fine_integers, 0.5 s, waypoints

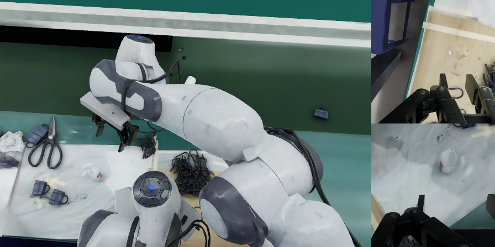R 455 228 93, -50 29 -81, 50 87 0, 80. L 243 29 106, 1 -4 -100, 97 25 0, 30. Camera 95 -28 1019, 43 3 -90, 8 -100 0
45455,22760,9333,-6522,-24487,-2129,8013,24344,2910,10558,19072,24613,-386,2980

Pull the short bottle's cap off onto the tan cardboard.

45455,22864,9118,-6506,-24450,-2125,8030,24131,4066,10915,19019,24860,238,2986
